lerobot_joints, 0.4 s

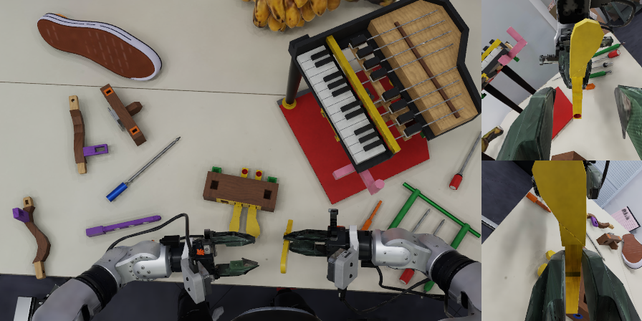R joints -59 -77 90 -3 18 -57 5, 208 -48 115, 9 98 -17, 77 5 64, 12. L joints -38 68 -67 -2 -9 -60 -5, 188 17 132, 3 -100 6, -73 -6 -68, 44. Camera 87 38 933, 31 0 -95, -2 -100 0
{"right_j1.pos": -59.3, "right_j2.pos": -77.0, "right_j3.pos": 89.9, "right_j4.pos": -3.5, "right_j5.pos": 17.5, "right_j6.pos": -57.0, "right_j7.pos": 5.2, "right_grip.pos": 14, "left_j1.pos": -38.1, "left_j2.pos": 68.3, "left_j3.pos": -67.5, "left_j4.pos": -2.5, "left_j5.pos": -9.5, "left_j6.pos": -60.2, "left_j7.pos": -5.0, "left_grip.pos": 53}

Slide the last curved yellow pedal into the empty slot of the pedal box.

{"right_j1.pos": -59.3, "right_j2.pos": -77.1, "right_j3.pos": 89.9, "right_j4.pos": -3.5, "right_j5.pos": 17.5, "right_j6.pos": -57.0, "right_j7.pos": 5.1, "right_grip.pos": 0, "left_j1.pos": -40.1, "left_j2.pos": 63.7, "left_j3.pos": -68.0, "left_j4.pos": -7.0, "left_j5.pos": -9.1, "left_j6.pos": -50.8, "left_j7.pos": -4.9, "left_grip.pos": 53}
